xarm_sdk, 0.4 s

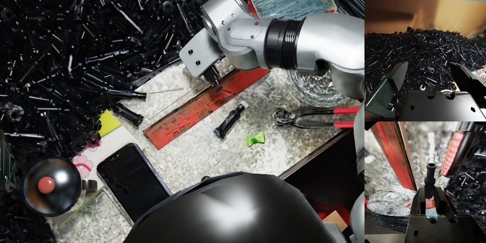R 304 -187 25, 1 -27 -96, 100 8 -1, 13. L 287 219 195, 92 -23 -31, -23 -97 4, 82. Camera 114 14 725, 16 -8 -98, -44 -90 0
right.set_servo_cartesian([304.2, -187.4, 25.2, -179.5, 15.6, 94.9])
right.set_gripper_position(138)
left.set_servo_cartesian([287.0, 219.2, 195.3, 173.1, -71.5, -6.9])
left.set_gripper_position(850)

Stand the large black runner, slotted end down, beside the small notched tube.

right.set_servo_cartesian([259.5, -164.0, 66.7, -184.4, -3.2, 91.5])
right.set_gripper_position(0)
left.set_servo_cartesian([287.0, 219.3, 195.4, 173.1, -71.5, -6.9])
